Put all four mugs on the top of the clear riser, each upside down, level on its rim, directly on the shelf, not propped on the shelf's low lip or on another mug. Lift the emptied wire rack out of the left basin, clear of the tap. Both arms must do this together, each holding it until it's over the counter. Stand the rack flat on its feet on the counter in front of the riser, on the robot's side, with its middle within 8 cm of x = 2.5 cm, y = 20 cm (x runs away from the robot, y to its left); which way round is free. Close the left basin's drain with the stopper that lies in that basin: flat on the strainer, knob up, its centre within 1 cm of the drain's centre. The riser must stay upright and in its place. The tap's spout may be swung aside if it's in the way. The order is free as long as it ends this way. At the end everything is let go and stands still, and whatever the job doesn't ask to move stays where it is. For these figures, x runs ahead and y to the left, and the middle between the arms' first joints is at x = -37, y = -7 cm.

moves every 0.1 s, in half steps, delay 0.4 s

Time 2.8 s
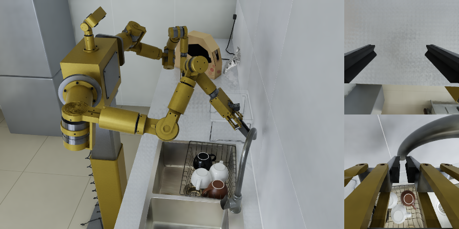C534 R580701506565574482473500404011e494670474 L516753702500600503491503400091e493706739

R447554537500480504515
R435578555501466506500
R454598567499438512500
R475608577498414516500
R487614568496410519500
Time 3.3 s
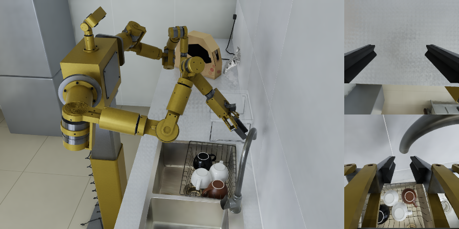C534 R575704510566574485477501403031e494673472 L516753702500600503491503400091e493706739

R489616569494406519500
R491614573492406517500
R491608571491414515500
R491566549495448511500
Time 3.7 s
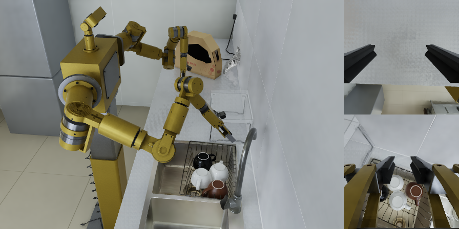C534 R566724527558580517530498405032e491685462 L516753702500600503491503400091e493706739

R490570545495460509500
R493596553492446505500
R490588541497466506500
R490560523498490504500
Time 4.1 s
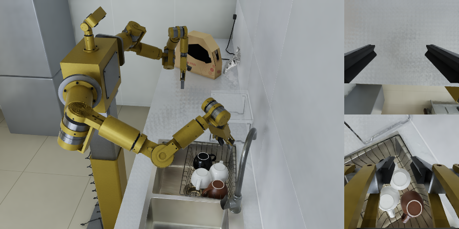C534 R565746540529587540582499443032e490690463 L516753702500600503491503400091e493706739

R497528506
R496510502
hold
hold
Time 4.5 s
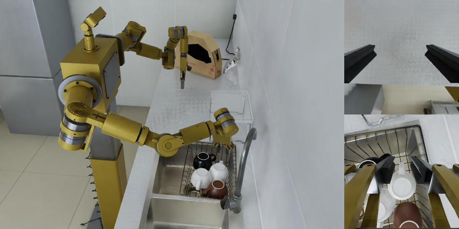C534 R564762548515589542595499467032e491688475 L516753702500600503491503400091e493706739

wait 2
R500516502
R498532502
R494556503
R496572502
R494564503
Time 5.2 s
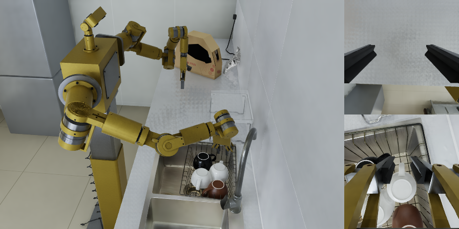C534 R564764549515589542595499468032e491689476 L516753702500600503491503400091e493706739

R494548503
R496536502
R498530500
R498516500
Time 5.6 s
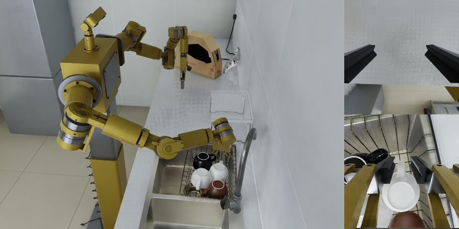C534 R564775549515589542595499468032e490693477 L516753702500600503491503400091e493706739

R498506500
hold
hold
hold
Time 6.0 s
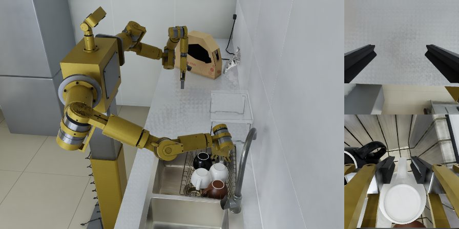C534 R564782549515589542595499468032e489696479 L516753702500600503491503400091e493706739

R500500500502500500468
R500500500502500500468
R500500500500500500479
R500500500500500500481
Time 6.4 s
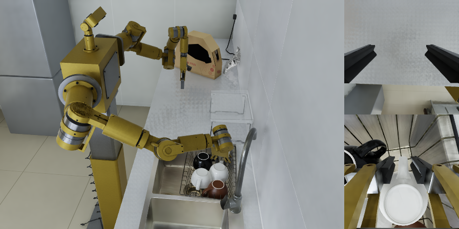C534 R563783549515589542595499468032e489696479 L516753702500600503491503400091e493706739

R500498500500500500481
R500500500500500500481
hold
hold
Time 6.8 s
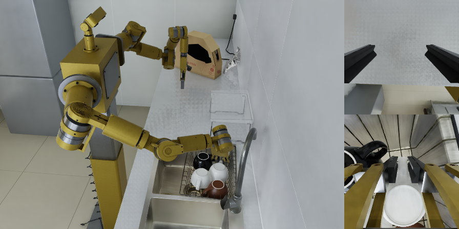C534 R563783550515589543595499469019e488696479 L516753702500600503491503400091e493706739

R500478500
R500458500
R504418500
R504384500
R497380508
R485388516
R451426535
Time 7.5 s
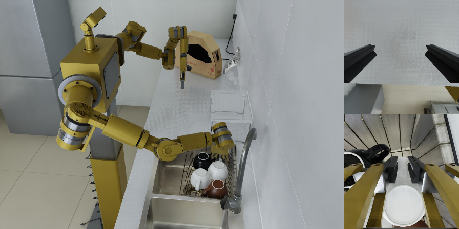C534 R562778550514589543595500468019e489695478 L516753702500600503491503400091e493706739

R425458554
R400484568500496500490
R389496575
R392500585
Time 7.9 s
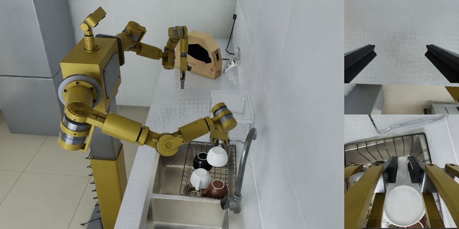C534 R559755553515589543595500467019e491688475 L516753702500600503491503400091e493706739

R395500595500494498490
R413498615500494498490
R430500628
R452500639
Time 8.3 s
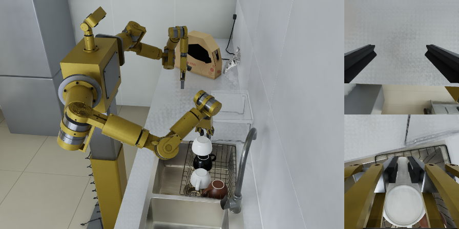C534 R539751566515589543594500467019e489693476 L516753702500600503491503400091e493706739

R466500646
R475508633
R479518617
R485538574
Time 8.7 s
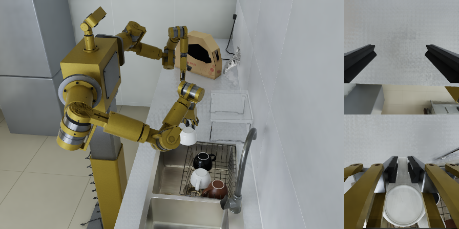C534 R523752589514589542595500468019e487695491 L516753702500600503491503400091e493706739

R486552542
R491550515
R492540505
R498520500
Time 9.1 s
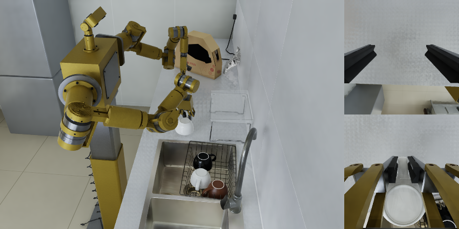C534 R521756613515589543595499469019e481690512 L516753702500600503491503400091e493706739

R498508500
hold
hold
hold
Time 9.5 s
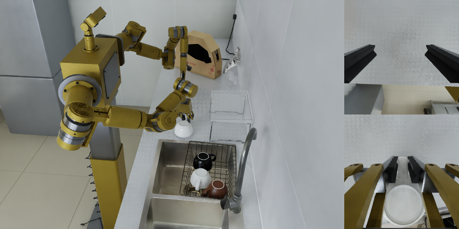C534 R520764616514589543595500469019e478692515 L516753702500600503491503400091e493706739

R500498500500498500514 L503496490500508498460
R500498500500498500514 L506494477500518496460
R500500500500500500512 L514486454497536494460e520470496
L520480436495548492471e527460493
R500478498 L527470427495558488488
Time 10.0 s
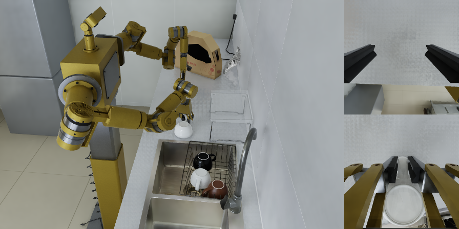C534 R520765616514589543595499470020e478693515 L516753702500600503491503400086e493705738

R500458496 L529466411493568489500
R501420492 L526468399491570487500e533470465
R501392486 L524468397487570487500e527472473
R509404465502510498500 L519472404485566489500
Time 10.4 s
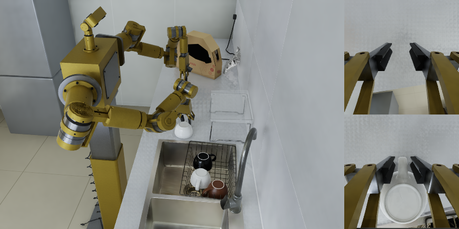C534 R519764616514589543595499470031e479692515 L519750691505600500462502407035e497701736

R512430442500518498500 L514476400483562490500
R518468402498528498500e533504424 L506480395479560490500
R524490375498536500500e533520404 L502482395475558492500
R534506356496540498500 L496488396473554495500
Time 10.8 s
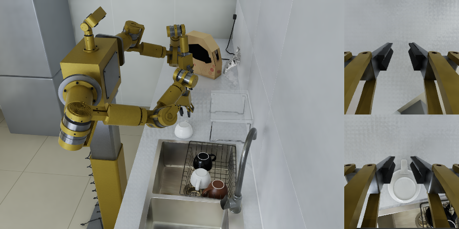C534 R518748614514589543595500469031e481687513 L524744671511599487420501440033e503697729

R536508356496542500500 L490492397472548499500
R557520370496544500500 L484496397468544501500
R579532382496546500500 L480498398466542503500
R598544410498542502500 L477508410470538505500
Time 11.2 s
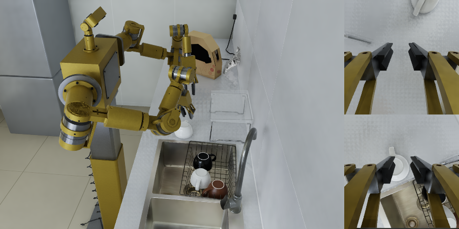C534 R521741594523590538585500448031e487687500 L525739649507594467402501481033e504699724

R614554432498540502500 L480516420475532507500
R600572452498534504500 L484534441483522508500
R581584466498526504500 L488548459489514507500
R544574482498514502500 L492544479494508505500
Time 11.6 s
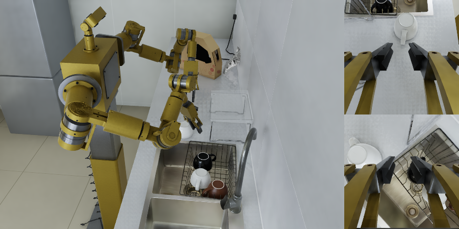C534 R534745569533590527564500424031e489691486 L522738628493584446401501515033e503705719

R513558493 L495536492
R502532498 L498518498
R498512498 L498506500
hold
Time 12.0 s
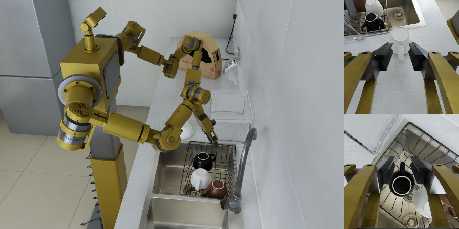C534 R554759559537591518545500411031e488694485 L520745616481576438405501530033e501711715

hold
R500516500 L500516498498498500500
R498532500 L500532498
R494554499 L498554498
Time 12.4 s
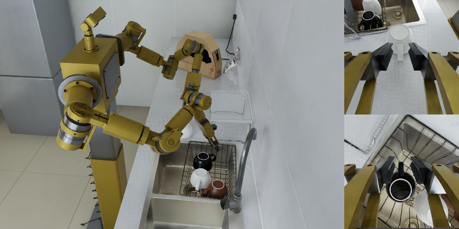C534 R555765559537591518545500411031e487697486 L519748616480576438405500531033e499713715

R494568499 L500566498500498500500
R494562499 L496558500
R494548499 L494544503
R496534498 L498532500
R498530498 L498530500
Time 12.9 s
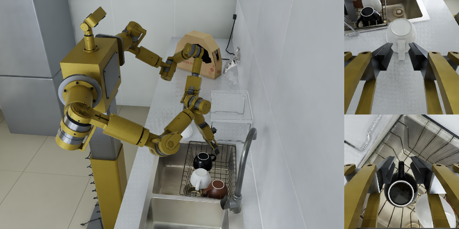C534 R555772559538591519545500411031e486700485 L520755615481575437405501530033e496716715

R498518500 L498516500
R498506500 L498506502
hold
hold
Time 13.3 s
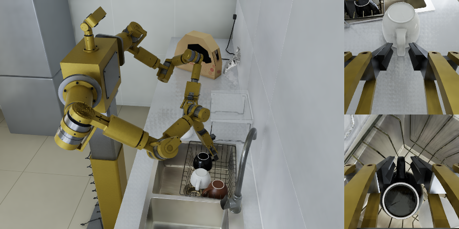C534 R555781559537591518545500410031e484704485 L520764615481575437404501529033e493720716

R500500500500500500468 L500500500500500500467
R500500500500500500468 L500500500500500500467
R500500500500500500480 L500500500500500500480
R500500500500500500481 L500500500500500500485
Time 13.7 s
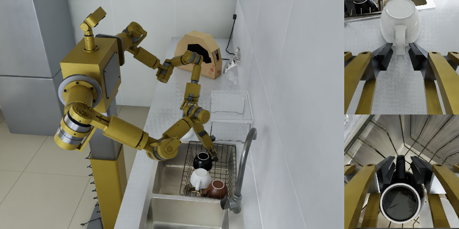C534 R555783559537591518545500410031e483705485 L519765615481575437404500529033e492721716

R500500500500500500481 L500500500500500500484
R500500500500500500481 L500500500500500500484
hold
hold
